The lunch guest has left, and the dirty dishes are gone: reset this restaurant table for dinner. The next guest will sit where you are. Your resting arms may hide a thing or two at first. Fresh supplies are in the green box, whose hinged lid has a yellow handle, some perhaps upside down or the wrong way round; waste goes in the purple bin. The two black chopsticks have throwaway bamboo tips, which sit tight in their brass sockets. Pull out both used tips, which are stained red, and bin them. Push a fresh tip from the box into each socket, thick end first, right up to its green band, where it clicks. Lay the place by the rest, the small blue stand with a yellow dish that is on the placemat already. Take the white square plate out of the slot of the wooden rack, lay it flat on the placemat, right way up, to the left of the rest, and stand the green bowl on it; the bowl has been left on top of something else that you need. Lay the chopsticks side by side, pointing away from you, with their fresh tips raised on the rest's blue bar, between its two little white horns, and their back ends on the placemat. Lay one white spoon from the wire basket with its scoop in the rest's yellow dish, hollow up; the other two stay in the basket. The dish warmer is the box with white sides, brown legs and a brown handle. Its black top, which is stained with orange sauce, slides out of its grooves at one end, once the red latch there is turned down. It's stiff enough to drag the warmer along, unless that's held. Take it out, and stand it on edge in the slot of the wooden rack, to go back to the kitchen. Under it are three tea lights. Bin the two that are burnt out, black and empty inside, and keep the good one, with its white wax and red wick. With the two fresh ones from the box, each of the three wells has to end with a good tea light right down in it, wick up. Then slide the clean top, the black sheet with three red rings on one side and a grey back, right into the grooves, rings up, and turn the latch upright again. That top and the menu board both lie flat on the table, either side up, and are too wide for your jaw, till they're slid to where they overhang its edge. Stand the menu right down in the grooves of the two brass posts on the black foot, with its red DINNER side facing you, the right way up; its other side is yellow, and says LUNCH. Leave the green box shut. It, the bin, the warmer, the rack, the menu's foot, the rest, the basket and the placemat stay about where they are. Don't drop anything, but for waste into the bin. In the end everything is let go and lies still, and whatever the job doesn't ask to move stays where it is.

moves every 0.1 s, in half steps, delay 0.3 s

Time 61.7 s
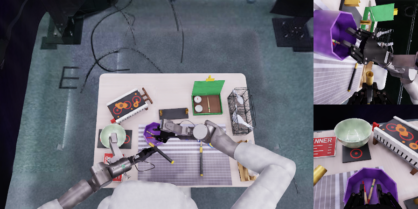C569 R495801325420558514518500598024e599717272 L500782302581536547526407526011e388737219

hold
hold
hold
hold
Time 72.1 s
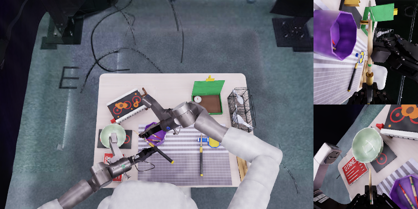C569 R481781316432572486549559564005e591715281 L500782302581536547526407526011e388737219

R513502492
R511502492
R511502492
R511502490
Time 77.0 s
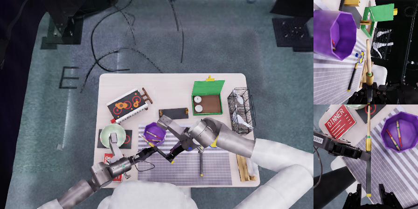C569 R511778294461591487559535573035e608697272 L500782302581536547526407526011e388737219

R493522493e490490516
R498508498
hold
R498500502502500500475
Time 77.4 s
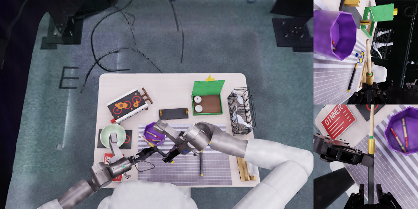C569 R509785292462591486558536573025e606699275 L500782302581536547526407526011e388737219

R498500502500500500475
R500500498500500500487
R500500500500500500490
R500500500500500500490
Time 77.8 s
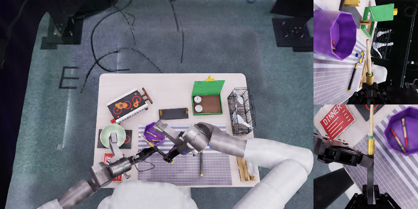C569 R509785293462591487558535573011e605698275 L500782302581536547526407526011e388737219

R500500500500500500490
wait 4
L500500498500500500520
L500500498500500500520
L500500500500500500516
hold
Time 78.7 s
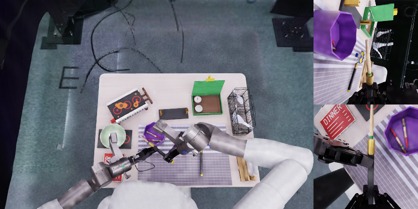C569 R509785293462591487558535573011e605698275 L500782302581536547526407526019e388737219

hold
hold
hold
hold
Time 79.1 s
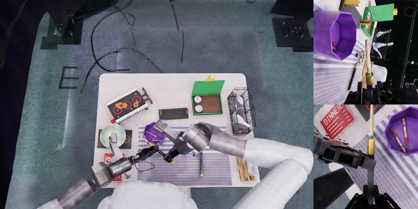C569 R509785293462591487558535573011e605698275 L500782302581536547526407526029e386736219

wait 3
L480492489
L462484477
L424490488508504517500
L396496504515506532500
R518508498501508496490e507486495 L383506532523512549508
R538516495501518492490e516486484 L386516550527516561508
R575530488503534481490 L386514564527520563517
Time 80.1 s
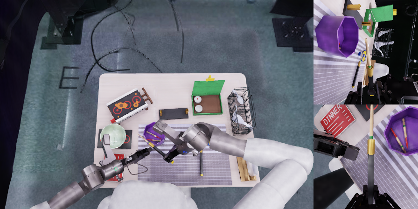C569 R509785293462592487559535573011e606698274 L483781301577544546541411518030e377725220

R599542484505546475490 L388514566525524561514
R613550470503552475490 L384514569523528561508e485474534
R615550470507556477490 L382516569519528562500e492484531
R617550468509556479490 L394512565516526554500
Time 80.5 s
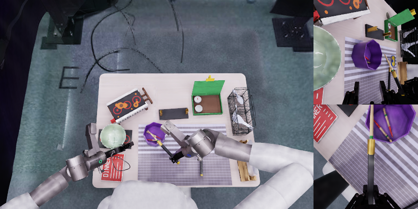C569 R522790293471596498577525559011e611696268 L463785310562565545573432497047e370716225

R614550466509554481490 L407510557511524547500
R599544470508546485490e521502434 L433508542507518533500
R583538472507538489490e515504447 L456502530505512522500
R558528478505528493490 L474502518502508514500
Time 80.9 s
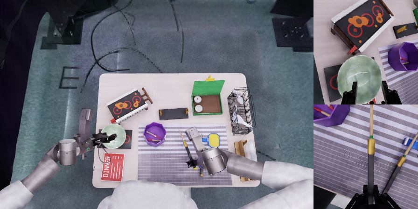C569 R548801289490598517598506520011e618696253 L440789323539582542591470473049e369713232

R542520482503518494490 L484500512501504508500
R527512488503510495490 L495500507
R519510491501508496490
R511506492
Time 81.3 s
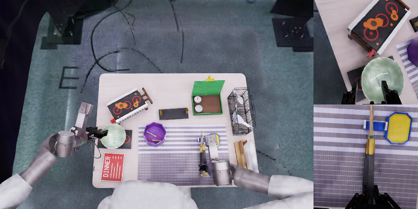C569 R558805287497597522600502503011e620696247 L435789326534585541592479468049e369713235

R503504495
R499502496
R499502496
R499502496
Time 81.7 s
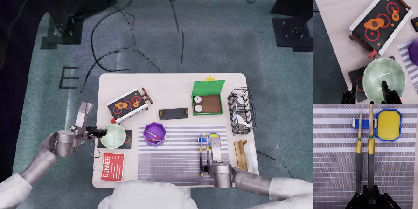C569 R560806286500597523600500500011e620696246 L435789326534585541592479467049e369713235

R499502496
R501502496
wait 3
R500520498
R500538500
R500542498
R500538498
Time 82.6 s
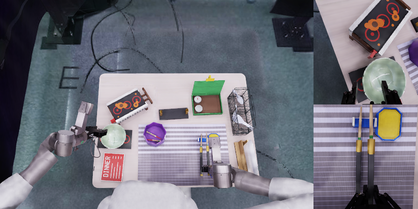C569 R560808286500597523600500499011e620697247 L435789326534585541592479467049e369713235

R498528498
R498520498
R498510500
hold
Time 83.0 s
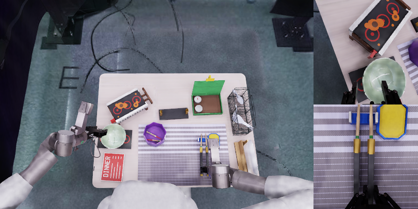C569 R560815286500597523600500499011e619700249 L435789326534585541592479467049e369713235

hold
hold
R498500500500498502514
R498500500500498502507
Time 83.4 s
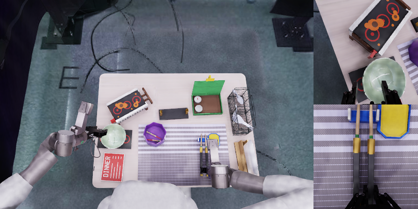C569 R560816286500597523600500499011e618701250 L435789326534585541592479467049e369713235

hold
R506502499
R506502499
R506502499
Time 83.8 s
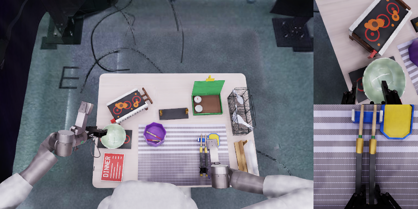C569 R559816286499597523600501500017e618700249 L435789326534585541592479467049e369713235

R506502499
R506502499
R506502499
R506502499
R506502499
R506502499
R506502499
R506502499
R506478499
R506452499
R525410505507502507506
R544384510512504516506
R572374512515508522500
R583374515520508528500
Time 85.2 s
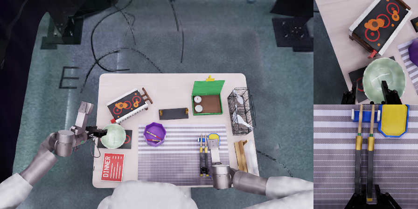C569 R560807285496597523600504502018e620693240 L435789326534585541592479467049e369713235

R601384514521510531508
R613392511521512533508e444396372
R631408512523512535515e451420422
R639426501520508540511
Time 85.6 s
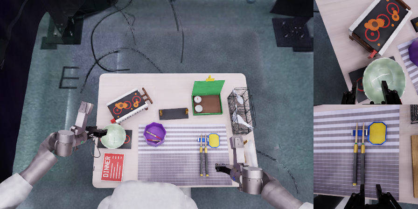C569 R572783286474591533596527501025e620673213 L435789326534585541592479467049e369713235

R635460501518508540507
R628486506517508538500
R589510504510504529500
R563518505507504519500e526528553
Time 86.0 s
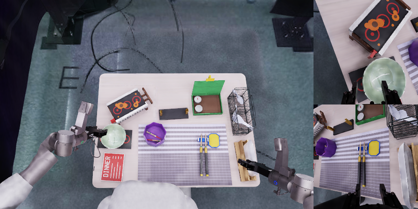C569 R599767288448569550581559503039e615664202 L435789326534585541592479467049e369713235

R533512506504502512500e518516540
R522516495499500506500
R508506499
R502504502
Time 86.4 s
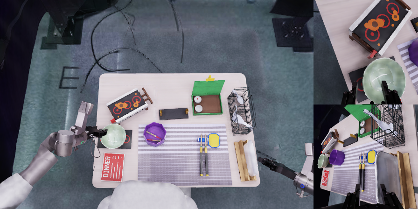C569 R610769288440560554573568505039e618668208 L435789326534585541592479467049e369713235

R498500502
R500498502
hold
R493514507500500502495
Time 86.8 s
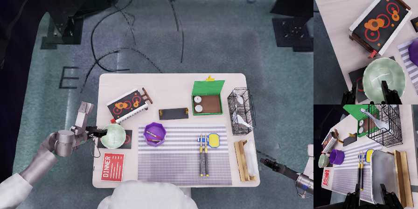C569 R611770288439559553572569505039e620670212 L435789326534585541592479467049e369713235

R484530514501500504495
R474544520499500506487
R471546526499500506490
R473534524501498504486
R478522519500498502491
R488512514500500500495
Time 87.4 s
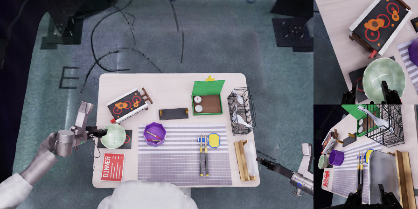C569 R607777291437557553570572505027e621673215 L435789326534585541592479467049e369713235

R489508512
R493502509
R495500505
R499498504502502500481
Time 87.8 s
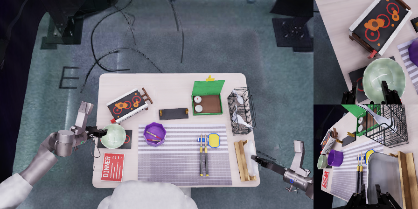C569 R603781294437557552569572505019e622676219 L435789326534585541592479467049e369713235

R499498504502502500481
R500498502500500500491
R500500500500500500495
R500500500500500500495
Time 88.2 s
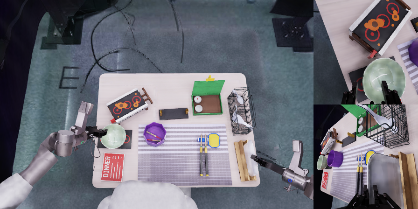C569 R603780295437556553569572506005e622676219 L435789326534585541592479467049e369713235

R500500500500500500495
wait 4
R498482502
R496462503
R497442506
R495432511
R487430510508498497496
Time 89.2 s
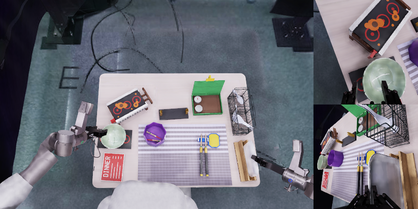C569 R603778294437557552569572504005e622675217 L435789326534585541592479467049e369713235

R481428509511494492496
R449448499525478478496
R422466491540466466496
R403484485544462466500e486466484
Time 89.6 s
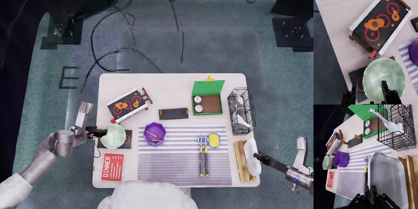C569 R600766294437557552571570508004e619669209 L435789326534585541592479467049e369713235

R405496483542462466500e490470497
R404516475537460465500
R404524479539462464498
R402534479538462466498
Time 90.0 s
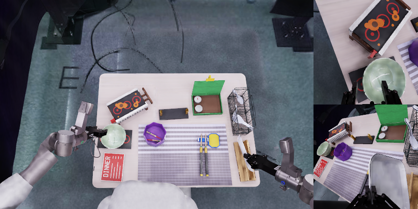C569 R584763292439559553579541546002e616664205 L435789326534585541592479467049e369713235

R396540480538460468498
R397548482538458466498e526532559
R396554480538458466498e528544571
R398564476536458469498
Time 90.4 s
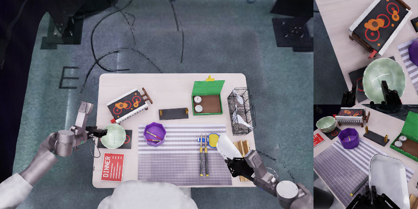C569 R563772287441561553565496576002e619667211 L435789326534585541592479467049e369713235

R400570476534460469498
R406576479532462471498
R408580480531464474498
R421578481525468476498
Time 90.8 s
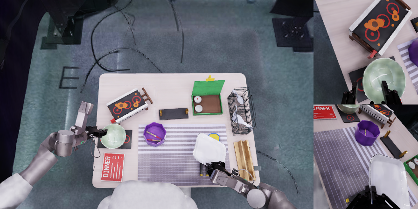C569 R547785284443563553538463585002e622678223 L435789326534585541592479467049e369713235

R429570482522472481498
R450552489516480488498
R462536491509486493498
R477520497507492495498
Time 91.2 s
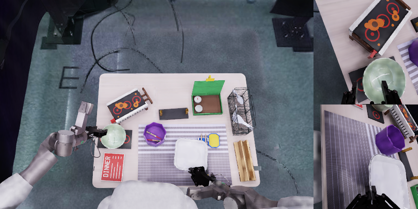C569 R532802281443563552507441580002e621696240 L435789326534585541592479467049e369713235

R484510498506496497498
R492504499e497510494
R494498499e501504492
R498496500
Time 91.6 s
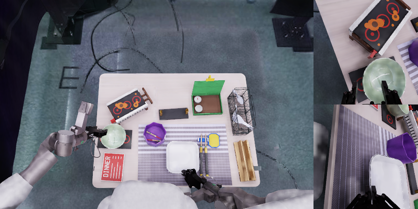C569 R528806280443564552500437578002e619703244 L435789326534585541592479467049e369713235

hold
R499496504
R499496504
R498496502
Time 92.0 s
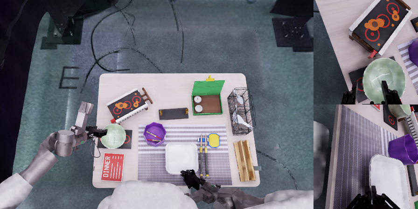C569 R528806280442563552500437578002e618705244 L435789326534585541592479467049e369713235

R498496502
R498496502
R501496504
R501496504
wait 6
R499516508
R498530516
R498538516
R497534510
R499526504
R498520500
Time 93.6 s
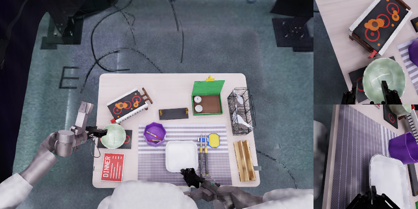C569 R528811283442563552500436577002e617707246 L435789326534585541592479467049e369713235

R498510498
R498504498
hold
hold
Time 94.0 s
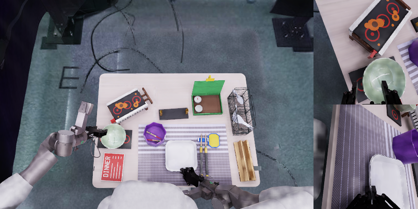C569 R528814283442563552500436577002e616710247 L435789326534585541592479467049e369713235

R498502498498500500514
R500502498498500500509
R500502498500500500506
R503508495
R503508495
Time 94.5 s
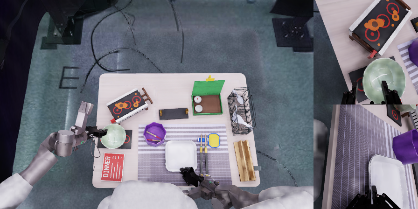C569 R527814284442562552501436577010e616710247 L435789326534585541592479467049e369713235

R505508495
R505508495
R505508495
R505506495
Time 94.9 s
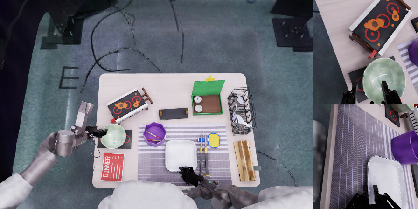C569 R527814284442562553501436577010e616709247 L435789326534585541592479467049e369714235

R505506495
R505506495
R505506495
R505506495
R503506495
R503506495
R514494486 L500518500500500500491
R523484477 L500534502500500500491
R533464491494506503500 L500552500500500500486
R534450511489512508500 L500560500500500500490
R541440561481524511500 L499554496498500500494
R538432602474536516500 L499542494
R538422626474540520511 L500526498
